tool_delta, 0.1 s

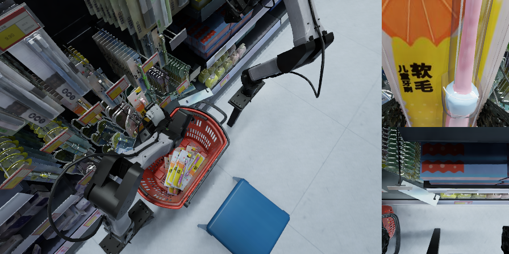R 165 510 659, -36 88 32, 66 0 76, 94. L -179 712 329, -71 32 63, 66 0 75, 57. Camera 1239, 0 93 36, 100 0 0

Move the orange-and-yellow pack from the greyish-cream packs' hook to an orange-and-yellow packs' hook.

R500500500 L502461502501500503460
